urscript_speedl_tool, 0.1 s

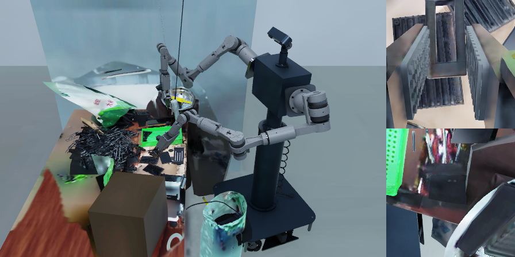R -168 1091 1885, -1 100 -1, -33 0 94, 81. L -189 1175 1480, -43 86 28, 61 4 79, 21. Camera 1274, 0 56 83, 100 0 0

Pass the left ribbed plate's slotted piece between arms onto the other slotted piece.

speedl(in_tool([0.000, 0.000, 0.000, 0.00, 0.00, 0.00]), a=5) # right
rq_move(0) # right
speedl(in_tool([0.196, 0.191, -0.067, 0.18, 0.02, 0.47]), a=5) # left
rq_move(208) # left
